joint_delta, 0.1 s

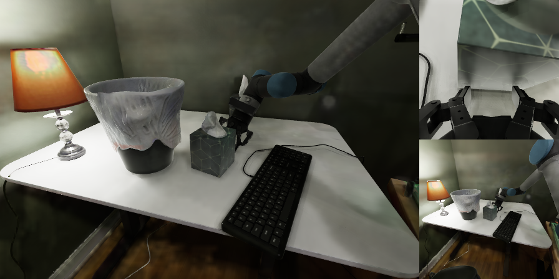R joints -220 -52 98 -122 -54 -139, 628 -167 44, 24 57 -78, 96 -2 28, 58. Camera 367 424 389, 44 -78 -44, -88 -48 0

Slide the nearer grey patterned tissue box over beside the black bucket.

R519494506505502499501
